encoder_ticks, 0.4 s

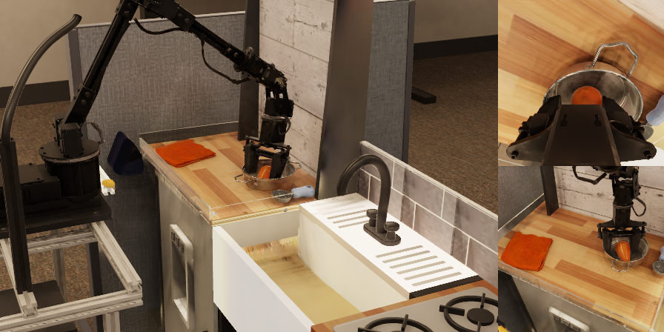R joints -3 30 7 -5 63 -30, 340 -41 26, -20 -10 -98, 48 -88 -1, 43. Camera -220 -1189 543, 39 84 -37, 91 -42 1
2015,2388,2131,1994,2768,1704,43

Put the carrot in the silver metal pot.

2000,2355,2074,2017,2861,1814,44
